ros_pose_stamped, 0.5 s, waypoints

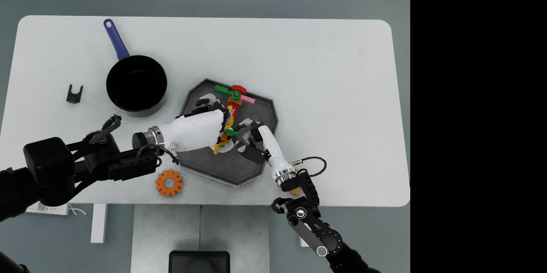R 415 -75 93, 32 95 6, 95 -31 -5, 14, tips -54 120 196, -56 172 188, -64 128 153, -84 130 144, -104 131 134. L 413 -4 252, 48 -9 -87, -17 -99 1, 17, tips 38 130 191, 45 178 196, 56 131 159, 76 135 150, 96 137 141. Camera 181 -6 993, 24 0 -97, 2 -100 0
right_pose: {position: {x: 0.4154, y: -0.0753, z: 0.0925}, orientation: {x: -0.566, y: -0.389, z: -0.580, w: 0.438}}
right_gripper: {position: 0.0139}
right_thumb: {thumb_x: -0.0540, thumb_y: 0.1199, thumb_z: 0.1957}
right_index: {index_x: -0.0559, index_y: 0.1721, index_z: 0.1876}
right_middle: {middle_x: -0.0636, middle_y: 0.1283, middle_z: 0.1527}
right_ring: {ring_x: -0.0840, ring_y: 0.1305, ring_z: 0.1442}
right_little: {little_x: -0.1036, little_y: 0.1309, little_z: 0.1338}
left_pose: {position: {x: 0.4135, y: -0.0041, z: 0.2516}, orientation: {x: 0.964, y: -0.082, z: 0.250, w: 0.027}}
left_gripper: {position: 0.0169}
left_thumb: {thumb_x: 0.0381, thumb_y: 0.1301, thumb_z: 0.1906}
left_index: {index_x: 0.0449, index_y: 0.1779, index_z: 0.1955}
left_middle: {middle_x: 0.0557, middle_y: 0.1306, middle_z: 0.1591}
left_ring: {ring_x: 0.0757, ring_y: 0.1345, ring_z: 0.1502}
left_little: {little_x: 0.0956, little_y: 0.1375, little_z: 0.1409}

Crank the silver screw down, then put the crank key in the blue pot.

right_pose: {position: {x: 0.4154, y: -0.0753, z: 0.0923}, orientation: {x: -0.566, y: -0.389, z: -0.580, w: 0.439}}
right_gripper: {position: 0.0000}
right_thumb: {thumb_x: -0.0539, thumb_y: 0.1196, thumb_z: 0.1957}
right_index: {index_x: -0.0559, index_y: 0.1721, index_z: 0.1877}
left_pose: {position: {x: 0.4231, y: -0.0028, z: 0.2511}, orientation: {x: 0.964, y: -0.081, z: 0.252, w: 0.025}}
left_gripper: {position: 0.0000}
left_index: {index_x: 0.0449, index_y: 0.1777, index_z: 0.1956}
